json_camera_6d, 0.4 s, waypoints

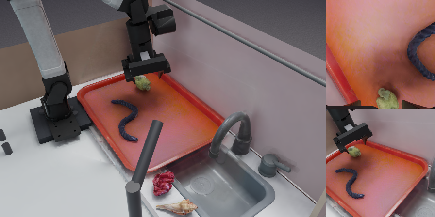R -50 -94 905, 13 78 61, -97 24 -9, 73. Camera 557, 0 -78 -63
{"arm": {"position": [-0.050, -0.094, 0.905], "rotation": [0.212, 0.578, -0.788, -0.968, 0.235, -0.088], "gripper": 0.073}}

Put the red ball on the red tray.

{"arm": {"position": [-0.040, -0.087, 0.830], "rotation": [0.227, 0.478, -0.849, -0.953, 0.288, -0.093], "gripper": 0.074}}
